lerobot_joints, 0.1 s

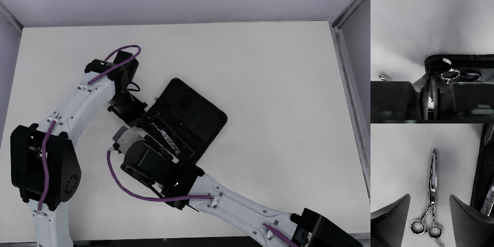R joints 59 113 76 -13 3 5, 253 108 54, 38 53 -76, 80 -60 -2, 53. L joints -18 134 107 -68 10 -64, 374 128 15, -14 -14 -98, 74 -67 -1, 2. Camera 152 0 761, 29 0 -96, -2 -100 0
{"right_j1.pos": 58.5, "right_j2.pos": 113.2, "right_j3.pos": 76.3, "right_j4.pos": -12.8, "right_j5.pos": 2.7, "right_j6.pos": 5.5, "right_grip.pos": 61, "left_j1.pos": -17.6, "left_j2.pos": 134.3, "left_j3.pos": 107.0, "left_j4.pos": -68.4, "left_j5.pos": 10.3, "left_j6.pos": -64.5, "left_grip.pos": 3}

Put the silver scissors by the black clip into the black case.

{"right_j1.pos": 58.5, "right_j2.pos": 114.6, "right_j3.pos": 72.7, "right_j4.pos": -9.3, "right_j5.pos": 4.3, "right_j6.pos": 6.2, "right_grip.pos": 62, "left_j1.pos": -17.6, "left_j2.pos": 134.3, "left_j3.pos": 107.0, "left_j4.pos": -68.4, "left_j5.pos": 10.3, "left_j6.pos": -64.5, "left_grip.pos": 0}
